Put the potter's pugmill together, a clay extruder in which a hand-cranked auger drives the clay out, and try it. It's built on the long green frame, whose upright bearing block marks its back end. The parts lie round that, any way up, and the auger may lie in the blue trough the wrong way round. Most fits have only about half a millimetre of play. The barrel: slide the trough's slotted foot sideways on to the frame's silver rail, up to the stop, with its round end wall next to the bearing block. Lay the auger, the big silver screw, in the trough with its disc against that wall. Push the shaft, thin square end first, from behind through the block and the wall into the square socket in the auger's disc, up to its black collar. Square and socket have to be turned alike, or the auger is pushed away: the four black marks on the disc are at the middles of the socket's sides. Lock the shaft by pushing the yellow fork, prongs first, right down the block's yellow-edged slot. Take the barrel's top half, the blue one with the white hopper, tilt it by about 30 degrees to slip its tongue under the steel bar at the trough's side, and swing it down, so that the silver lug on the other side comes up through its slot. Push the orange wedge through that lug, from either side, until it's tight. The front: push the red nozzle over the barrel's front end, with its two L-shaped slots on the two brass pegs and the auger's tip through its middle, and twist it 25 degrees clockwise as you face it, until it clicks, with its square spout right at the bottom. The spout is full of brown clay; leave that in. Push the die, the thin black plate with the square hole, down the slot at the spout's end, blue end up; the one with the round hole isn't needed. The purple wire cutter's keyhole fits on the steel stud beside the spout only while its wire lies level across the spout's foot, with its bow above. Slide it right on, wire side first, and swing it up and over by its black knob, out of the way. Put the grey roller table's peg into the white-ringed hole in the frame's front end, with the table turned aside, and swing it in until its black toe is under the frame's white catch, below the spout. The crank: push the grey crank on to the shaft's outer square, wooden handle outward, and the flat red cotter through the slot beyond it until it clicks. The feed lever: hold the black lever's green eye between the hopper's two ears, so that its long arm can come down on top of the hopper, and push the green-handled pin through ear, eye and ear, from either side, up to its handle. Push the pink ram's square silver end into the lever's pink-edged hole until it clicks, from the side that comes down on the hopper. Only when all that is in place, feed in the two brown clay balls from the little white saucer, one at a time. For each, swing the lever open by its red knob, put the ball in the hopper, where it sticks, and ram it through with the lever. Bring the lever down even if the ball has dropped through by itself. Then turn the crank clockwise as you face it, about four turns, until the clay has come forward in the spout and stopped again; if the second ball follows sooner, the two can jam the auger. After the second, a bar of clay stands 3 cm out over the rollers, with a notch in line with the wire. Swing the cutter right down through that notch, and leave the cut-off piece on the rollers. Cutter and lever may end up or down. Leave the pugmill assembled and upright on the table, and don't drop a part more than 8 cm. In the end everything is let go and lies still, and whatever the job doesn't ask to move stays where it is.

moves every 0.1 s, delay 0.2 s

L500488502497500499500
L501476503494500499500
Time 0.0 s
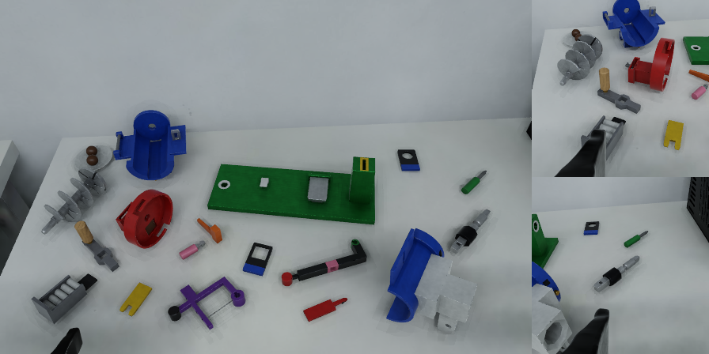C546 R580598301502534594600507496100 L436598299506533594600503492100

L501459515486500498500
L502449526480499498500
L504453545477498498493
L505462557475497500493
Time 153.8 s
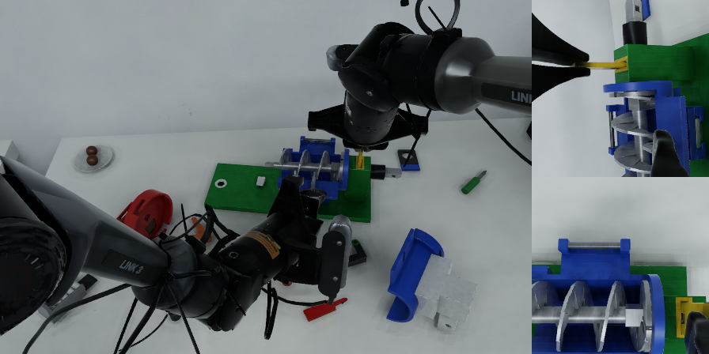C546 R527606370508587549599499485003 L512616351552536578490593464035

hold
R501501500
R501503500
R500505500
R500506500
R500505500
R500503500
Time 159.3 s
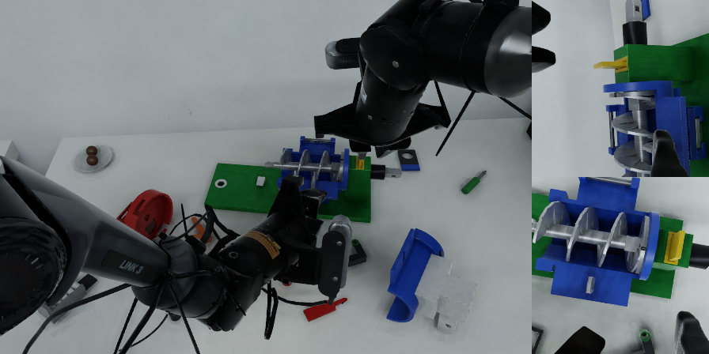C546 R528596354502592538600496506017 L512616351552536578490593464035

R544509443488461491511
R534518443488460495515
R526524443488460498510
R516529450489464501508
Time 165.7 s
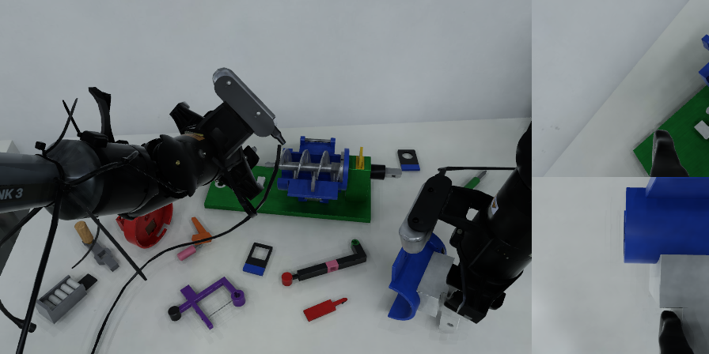C546 R548615317489599505552501585032 L485600367526554580569548445035

R490455538518461488490 L492500498471481462500
R489461543518459484490 L495500497471481462500
R488466546518458481490 L497500497471481463500
R484469550518459479490 L502499498471482463500
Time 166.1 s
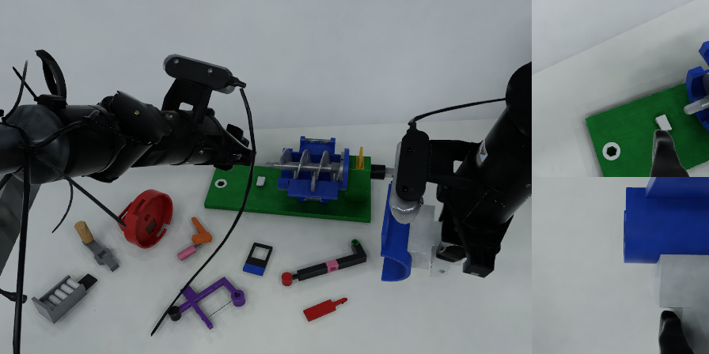C546 R543602327492598518521484596032 L482600367534565568590499456035

R481468553518459478490 L506498499471483462500
R477467555518460476490 L510493501472485460500
R475467557518461475490 L512489503473486458500
R471467557518462474490 L511489504473486459500
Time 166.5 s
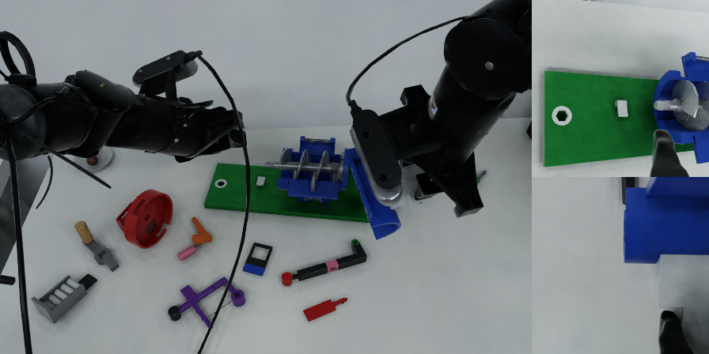C546 R536594343500594534471468590032 L483600367548568556587453483035

R469468557519463473490 L509490504471486460500
R467472554519465471490 L506492505470486461500
R465476552519466470490 L504492507470487461500
R467487546516468469490 L502493509474489464500
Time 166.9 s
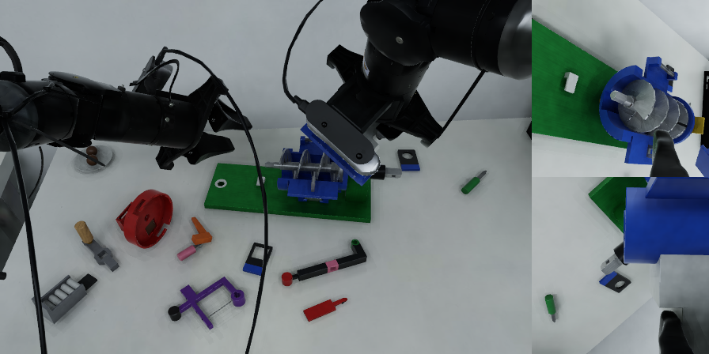C546 R525587361505586552428467561032 L486598368566559547559421517035

R469497541514470469490 L500493510478490467500
R479505530510477475490 L498494508484492475500
R487508521507483482490 L498493507489494481500
R494505512505491491490 L498493504494497488500
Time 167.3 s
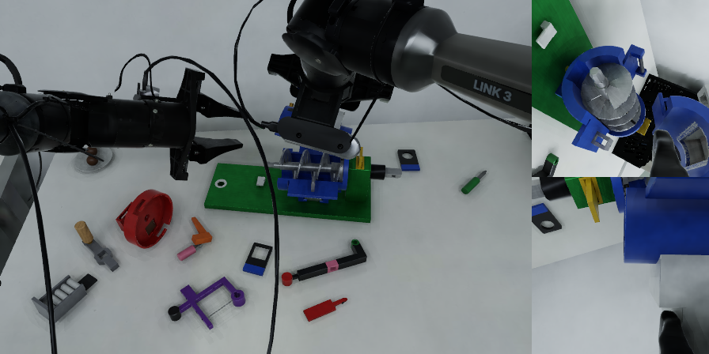C546 R514589375510576565404490526032 L486598371578545542523415548035

R498500508505495496490 L499493502498499493500
R500498505505498499490 L499493501500500496500
R500498504504499499490 L500494501501500497500
R501495503504500500490 L500494500
